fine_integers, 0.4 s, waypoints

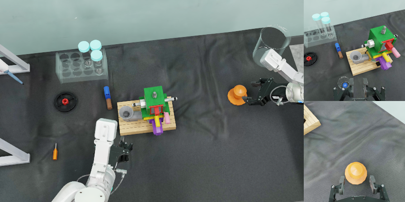R 582 -288 69, 44 55 -71, 78 -62 1, 53. L 435 125 153, 79 -22 -57, -28 -96 -2, 19. Camera 86 69 1083, 44 -5 -90, -11 -99 0
58152,-28832,6886,-23724,-11523,-9828,5270,43524,12524,15281,26583,-3904,14016,1943

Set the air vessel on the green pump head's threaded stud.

58435,-28365,6315,-23575,-11720,-9730,5358,44670,20331,17259,27215,-5410,11328,1891
